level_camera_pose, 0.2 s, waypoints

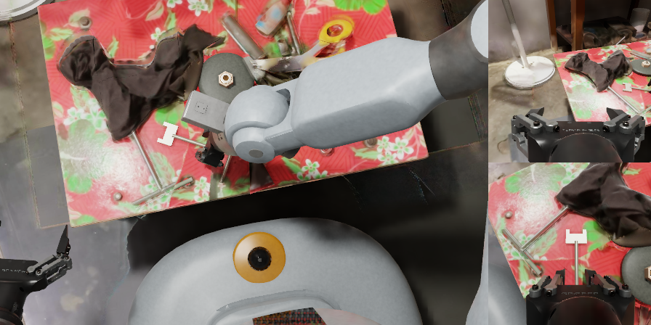R -75 1092 247, -33 94 10, 31 1 95, 32. L -327 981 97, 3 57 82, 100 3 -6, 102. Camera 1113, 0 98 19, 100 0 0
R481773312467594510531501595032 L418745274503557582600503494102

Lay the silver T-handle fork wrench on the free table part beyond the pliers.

R481774313468594511532500595032
